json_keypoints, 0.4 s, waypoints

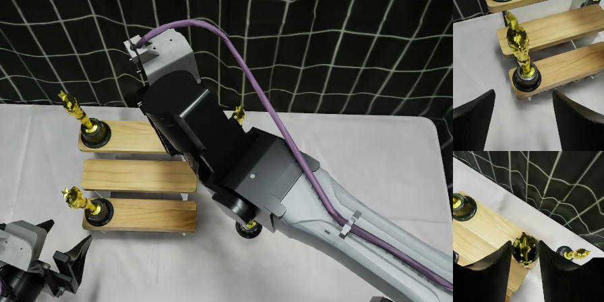R 321 71 246, 75 40 -52, 48 -88 1, 29. L 169 243 145, 87 -38 -32, -40 -92 -1, 63. Camera 51 5 815, 34 -1 -94, -4 -100 0
{"right": {"points": [230.4, 23.0, 309.0, 308.9, 93.1, 246.2, 332.5, 49.7, 246.8]}, "left": {"points": [64.8, 288.6, 183.4, 152.6, 205.2, 145.0, 185.8, 281.3, 145.5]}}

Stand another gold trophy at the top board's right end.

{"right": {"points": [230.6, 23.3, 309.3, 302.0, 106.9, 246.6, 340.2, 36.4, 247.5]}, "left": {"points": [65.0, 288.5, 183.5, 152.5, 204.5, 145.2, 186.3, 281.9, 145.6]}}
